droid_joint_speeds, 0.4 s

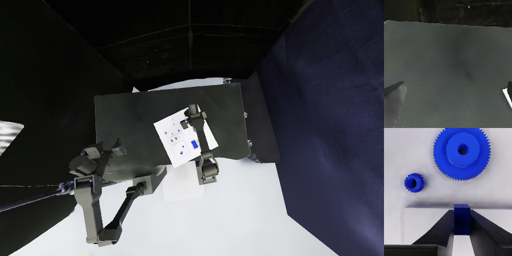R joints 3 115 88 -49 -4 -13, 433 -217 66, 24 8 -97, 29 -96 0, 9. L joints 0 70 74 -44 -1 0, 354 251 290, 78 1 -63, 1 -100 -1, 86. Camera 295 -185 918, 9 -2 -100, -17 -98 0

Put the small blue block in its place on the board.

[0.64, -0.45, -0.61, 0.18, 0.14, 0.64, 1.00, 0.00, 0.00, 0.00, 0.00, 0.00, 0.00, 0.00]
